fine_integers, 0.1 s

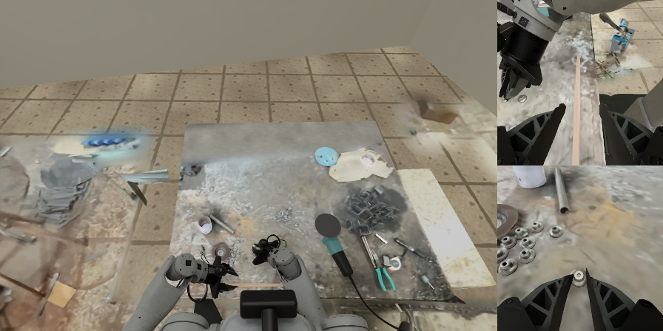R 420 7 11, 54 49 -69, 67 -74 -1, 20. L 239 86 120, 1 -74 -67, -100 0 -1, 45. Camera -43 47 1216, 62 -1 -78, 0 -100 1
42032,666,1082,-24685,-9422,-10600,1992,23946,8599,11954,17270,-17280,7740,4521

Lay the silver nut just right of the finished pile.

42597,764,904,-24665,-9483,-10746,3772,23946,8599,11954,17267,-17277,7724,4608
